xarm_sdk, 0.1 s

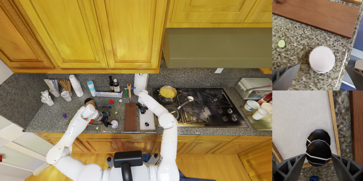R 602 -147 55, 21 -6 -98, 30 95 0, 42. L 461 182 97, 13 -45 -88, -96 -29 1, 77. Camera -87 -37 1111, 67 -4 -74, -6 -100 -1
right.set_servo_cartesian([601.5, -147.1, 55.2, 179.8, 12.4, 162.3])
right.set_gripper_position(456)
left.set_servo_cartesian([460.9, 181.6, 97.2, 179.6, -28.0, -73.1])
left.set_gripper_position(834)

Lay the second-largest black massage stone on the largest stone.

right.set_servo_cartesian([601.1, -146.4, 48.7, 180.0, 12.3, 162.6])
right.set_gripper_position(0)
left.set_servo_cartesian([460.9, 181.5, 97.1, 179.7, -28.0, -73.1])
left.set_gripper_position(850)
